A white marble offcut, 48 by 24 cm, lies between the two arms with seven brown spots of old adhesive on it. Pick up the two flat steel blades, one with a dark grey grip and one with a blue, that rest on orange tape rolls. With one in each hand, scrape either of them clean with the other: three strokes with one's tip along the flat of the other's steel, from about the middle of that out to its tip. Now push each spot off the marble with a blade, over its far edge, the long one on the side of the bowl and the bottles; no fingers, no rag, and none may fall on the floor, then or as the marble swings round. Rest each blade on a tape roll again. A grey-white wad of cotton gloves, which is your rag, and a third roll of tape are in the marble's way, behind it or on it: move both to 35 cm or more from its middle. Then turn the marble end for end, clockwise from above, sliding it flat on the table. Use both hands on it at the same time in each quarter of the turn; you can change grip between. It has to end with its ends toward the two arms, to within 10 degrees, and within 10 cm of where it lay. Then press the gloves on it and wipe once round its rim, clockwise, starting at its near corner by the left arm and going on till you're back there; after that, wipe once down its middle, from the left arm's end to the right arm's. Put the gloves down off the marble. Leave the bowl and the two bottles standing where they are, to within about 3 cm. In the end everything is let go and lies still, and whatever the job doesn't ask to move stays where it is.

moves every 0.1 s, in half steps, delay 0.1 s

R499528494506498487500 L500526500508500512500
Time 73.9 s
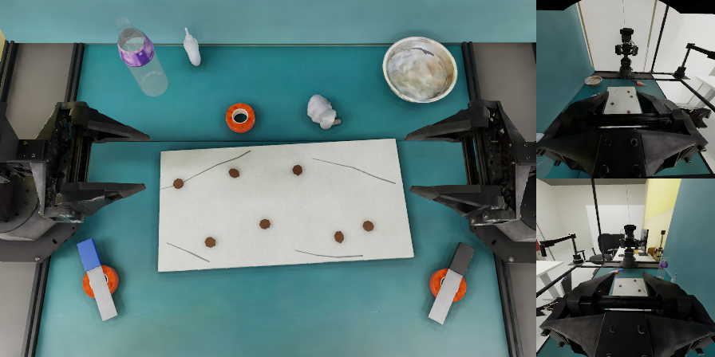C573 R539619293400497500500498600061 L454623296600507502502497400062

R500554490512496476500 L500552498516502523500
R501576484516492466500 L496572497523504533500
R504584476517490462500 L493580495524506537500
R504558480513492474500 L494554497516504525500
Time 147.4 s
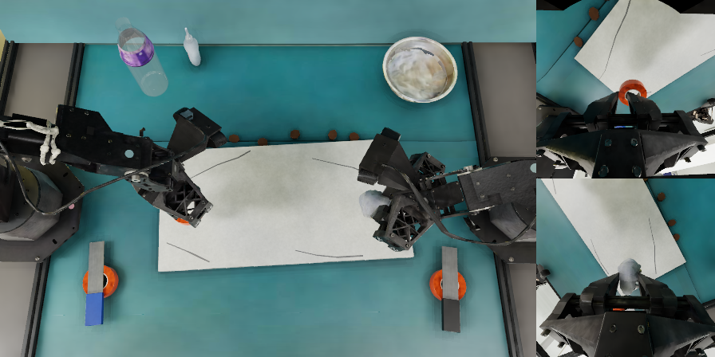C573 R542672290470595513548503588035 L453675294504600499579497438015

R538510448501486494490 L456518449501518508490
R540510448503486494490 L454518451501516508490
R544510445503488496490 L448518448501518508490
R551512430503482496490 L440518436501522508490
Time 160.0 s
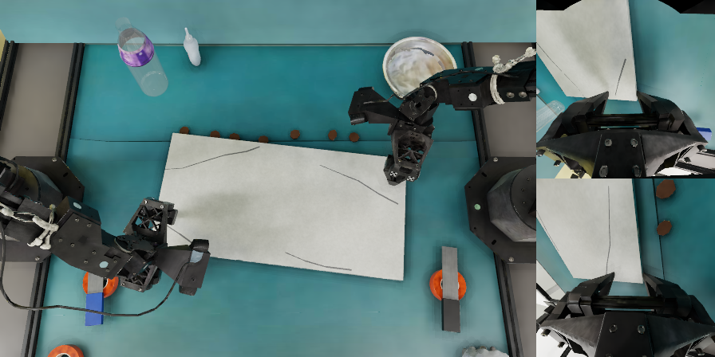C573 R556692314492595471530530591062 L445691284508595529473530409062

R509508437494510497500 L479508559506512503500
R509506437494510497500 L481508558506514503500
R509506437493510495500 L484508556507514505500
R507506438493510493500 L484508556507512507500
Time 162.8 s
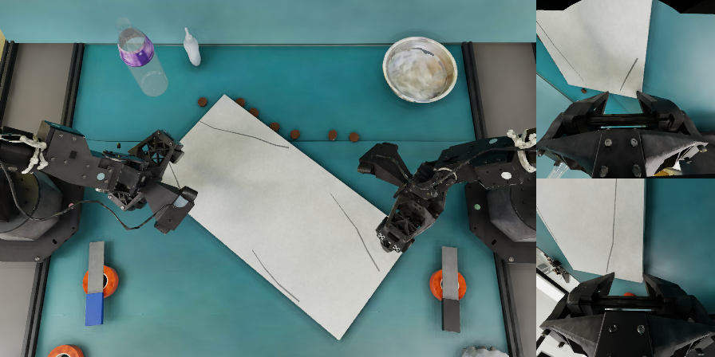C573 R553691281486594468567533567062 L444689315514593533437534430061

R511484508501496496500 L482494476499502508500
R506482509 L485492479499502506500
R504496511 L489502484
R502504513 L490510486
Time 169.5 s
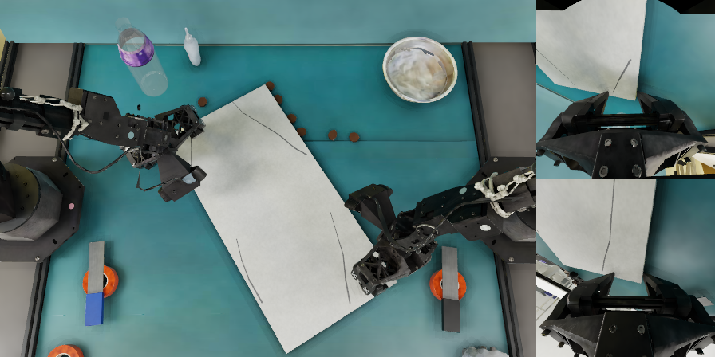C573 R545694261487593465584529546062 L450693334513593534416529454062

R478490496499502508500 L519490506501502492500
R478490496501502508500 L517490505501502492500
R478492496501502508500 L517492505501502494500
R478490496501502508500 L517490505501502494500
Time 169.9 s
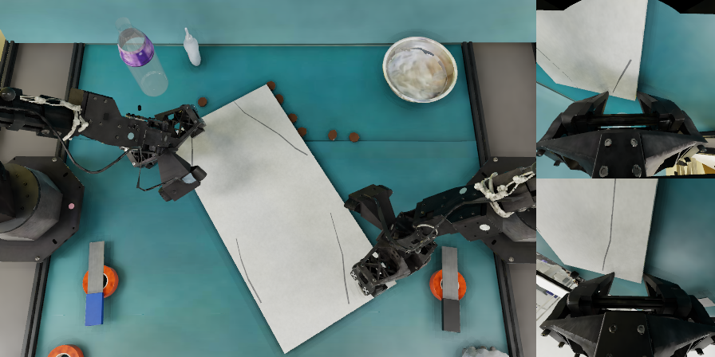C573 R544694261486593465584530546062 L450693334514593535416530454062

R480490496501500508500 L515492505499500494500
R482490497499500506500 L516492503499502494500
R480490496499502506500 L517490505501502492500
R480490496499502506500 L515488505501500494500
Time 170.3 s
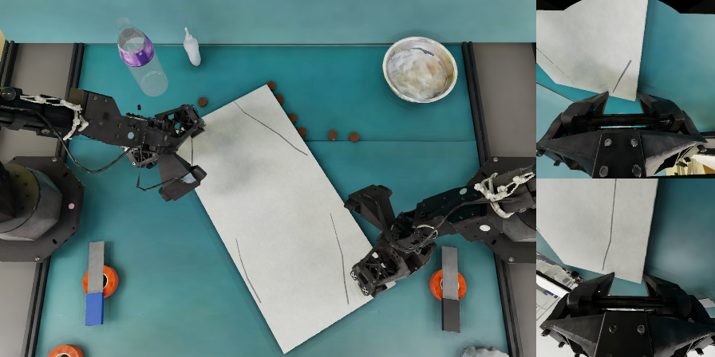C573 R544694261486593465584530545062 L450694334515593535416530454062

R482490499499500506500 L515490505
R480490498499500506500 L516490503
R480490498499502506500 L515490505
R482490497501502506500 L515490505
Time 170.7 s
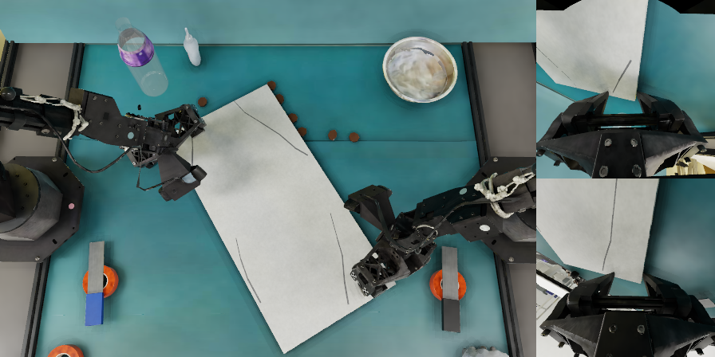C573 R544694261486592465583530546062 L450694334515593535416531454062

R482492497499502506500 L515490505
R482492499499500506500 L515490505
R482490497499500506500 L515490505
R482490497501502506500 L514492502
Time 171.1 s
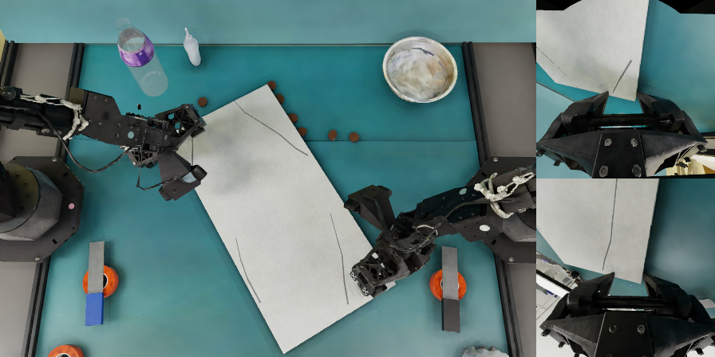C573 R544694260485592465583531546062 L450694334515593535417531454062

R480490498501502506500 L514492502
R484490497 L514492502
R482490497499500506500 L514490502
R482490499499500506500 L513492504
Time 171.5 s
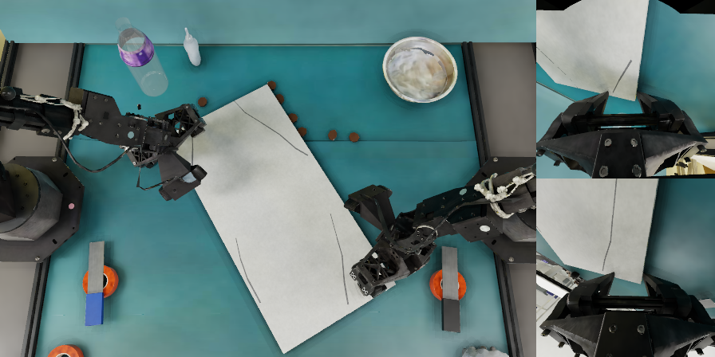C573 R544694261485593465584530545062 L450694334515593535417531454062

R484490497 L514490502
R484490497 L513492504
R484490497 L513492504
R486486498 L516486501
R490484498499498506500 L514486499501498496500
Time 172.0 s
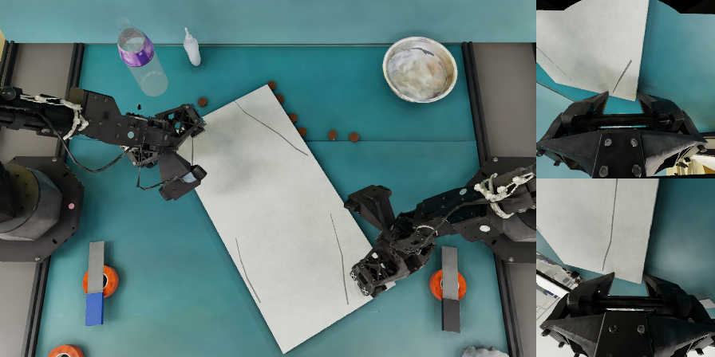C573 R544694261485593465584531546062 L450694334515593535417531454062

R487480496499498506500 L518482501
R485478495 L518480503
R483480491 L523480506503504494500
R480484486497504504500 L525482511503506494500
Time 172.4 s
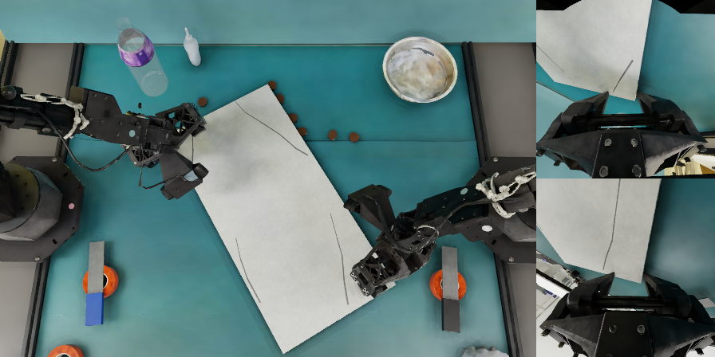C573 R544693261485593465583531547062 L450693334514593534417530452062

R477484482497506504500 L526482515503506494500
R473484479497506506500 L529484517503506494500
R471486479497506506500 L529486517503508494500
R471486479497506506500 L527488517503508496500
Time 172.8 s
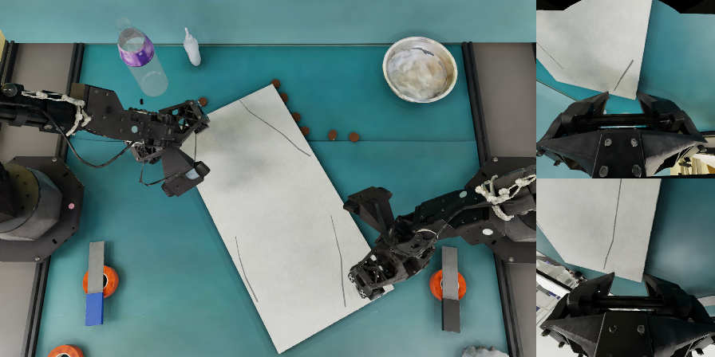C573 R542693259485592465585530543062 L452692336516593535416531456062

R471490481497506506500 L525490517503506496500
R471490481497506506500 L523492516503506496500
R471490481499506506500 L523494516503506496500
R469490480499508506500 L525492519503506496500
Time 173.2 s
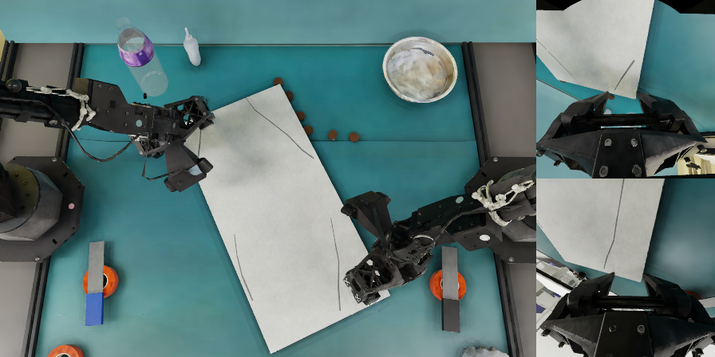C573 R540692257484592465586531540062 L455691338517592535414531460062

R469488480499506506500 L525492517501508496500
R471488481499506506500 L525492517501508496500
R471490483499506506500 L523492516501506496500
R471490483499506506500 L524492514501506494500
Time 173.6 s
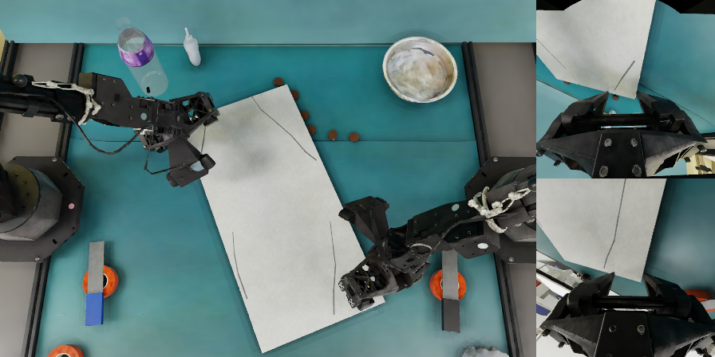C573 R538692254482592465588531536062 L457691340518592534412531464062

R471488483499508506500 L524492514501506494500
R468486484499508508500 L526492515503508494500
R468486484499508508500 L526492515501506494500
R468488484499506508500 L526492515501506494500
